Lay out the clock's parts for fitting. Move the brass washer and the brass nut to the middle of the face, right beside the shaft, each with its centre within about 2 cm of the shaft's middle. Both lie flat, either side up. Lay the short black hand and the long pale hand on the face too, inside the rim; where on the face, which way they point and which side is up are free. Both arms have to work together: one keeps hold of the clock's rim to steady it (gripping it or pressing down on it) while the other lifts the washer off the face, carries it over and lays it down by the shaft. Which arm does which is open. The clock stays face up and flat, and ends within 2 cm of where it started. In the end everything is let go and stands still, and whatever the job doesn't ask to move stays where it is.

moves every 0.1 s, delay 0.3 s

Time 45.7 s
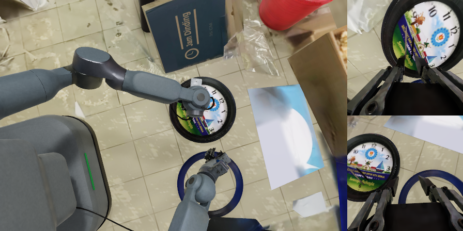C585 R551755228537587531564500423056e488641135 L518756280501600499600499496026e431660300

hold
hold
hold
hold
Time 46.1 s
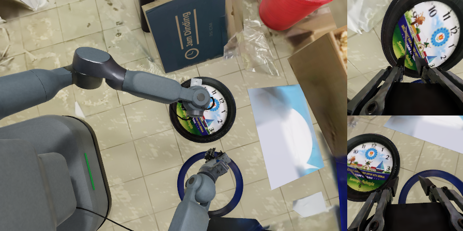C585 R551755228537587531564500423056e488641135 L518756280501600499600499496026e431660300

done
